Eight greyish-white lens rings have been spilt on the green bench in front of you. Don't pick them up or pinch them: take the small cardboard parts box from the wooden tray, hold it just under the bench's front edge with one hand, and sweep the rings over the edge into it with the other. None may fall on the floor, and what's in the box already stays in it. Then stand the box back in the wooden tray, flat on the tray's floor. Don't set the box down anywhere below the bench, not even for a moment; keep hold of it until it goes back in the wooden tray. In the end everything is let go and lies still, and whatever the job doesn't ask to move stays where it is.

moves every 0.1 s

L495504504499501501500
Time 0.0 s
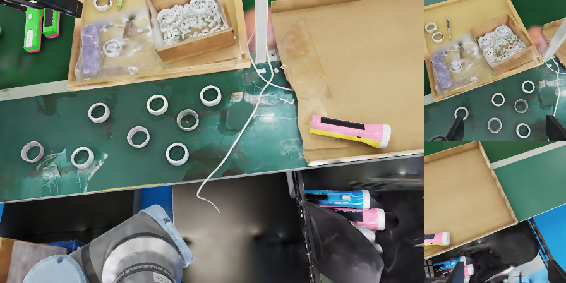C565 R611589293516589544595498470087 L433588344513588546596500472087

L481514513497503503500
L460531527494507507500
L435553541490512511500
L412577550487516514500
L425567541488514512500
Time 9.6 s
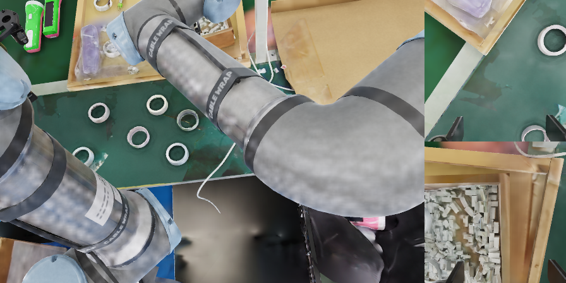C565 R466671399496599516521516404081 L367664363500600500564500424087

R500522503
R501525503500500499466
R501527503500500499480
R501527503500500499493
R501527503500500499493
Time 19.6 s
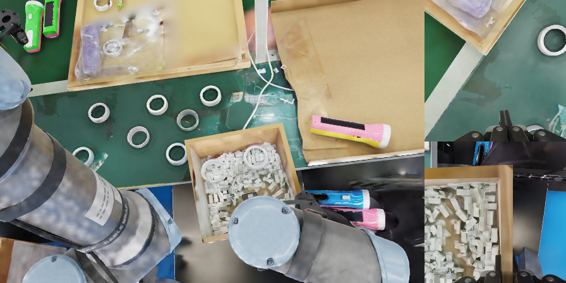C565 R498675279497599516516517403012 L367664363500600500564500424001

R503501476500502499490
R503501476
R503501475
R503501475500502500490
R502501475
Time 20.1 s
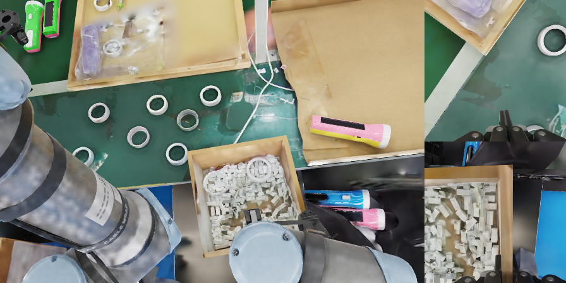C565 R499675272497599516514517402012 L367664363500600500564500424001

R502501479
R502502480
R502503479500502499490
R501504478
R501505477
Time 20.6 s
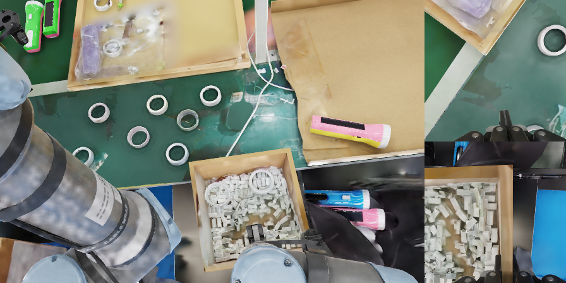C565 R499676265498599517513517402012 L367664363500600500564500424001

R499509479
R498512481500501500490
R497515483
R495518488
R494521491
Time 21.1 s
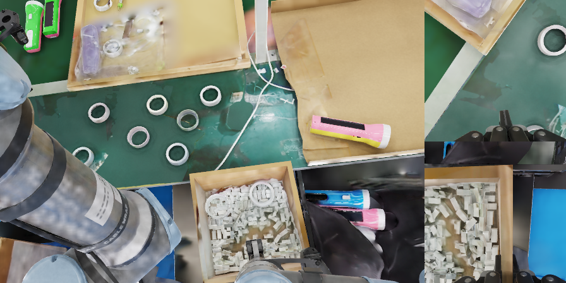C565 R498679260498599517512517402012 L367664363500600500564500424001

R493522495
R493523497
R492524498
R492524498
R492525498
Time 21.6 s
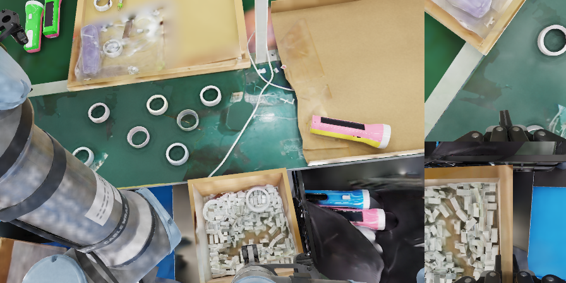C565 R496686259498599517512517402012 L367664363500600500564500424001

R492525498
R494520498
R494520499
R494520499
R493522499
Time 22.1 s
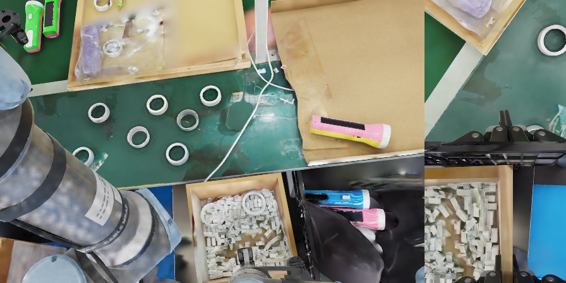C565 R494692258498599517512517402012 L367664363500600500564500424001

R493523499
R492524499
R492524499
R492524499
R492524499
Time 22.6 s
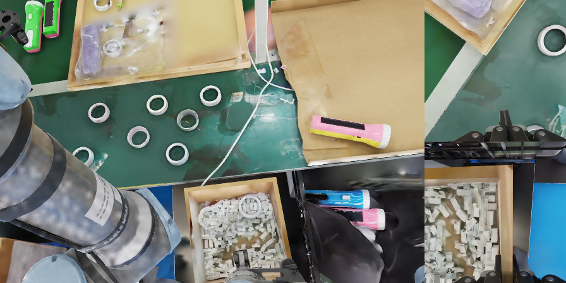C565 R491699258498599517512517402012 L367664363500600500564500424001

R494520500
R493520502
R493520503
R492520505
R493517510
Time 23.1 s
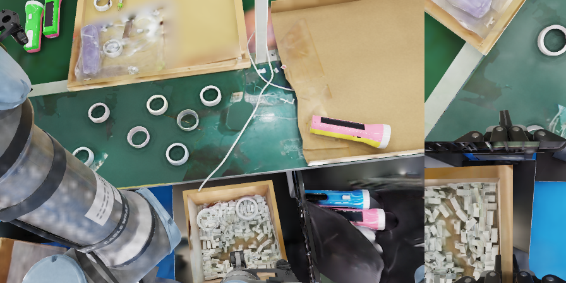C565 R489705258498599517512517402012 L367664363500600500564500424001

R494513515
R495510518
R496506521
R497504523
R498502523
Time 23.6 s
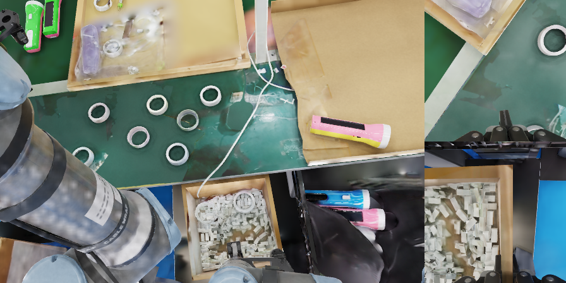C565 R488708264498599517512517402012 L367664363500600500564500424001

R498501522
R498501521
R498501519
R499501518
R499501516
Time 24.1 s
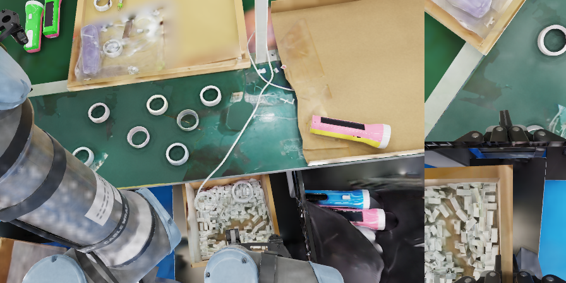C565 R487708270498599517512517402012 L367664363500600500564500424001

R500501515
R500501513
R500501512
R500501510
R500501509
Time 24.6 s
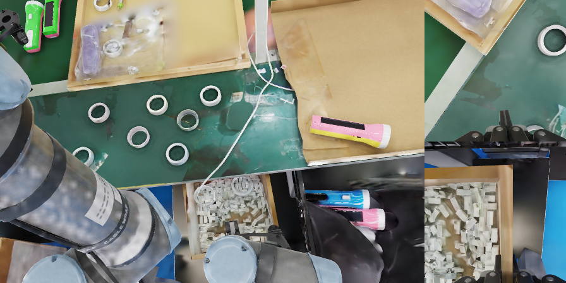C565 R487708274498599517512517402012 L367664363500600500564500424001

R500501507
R500501507
R500501506
R500501506
R500501505
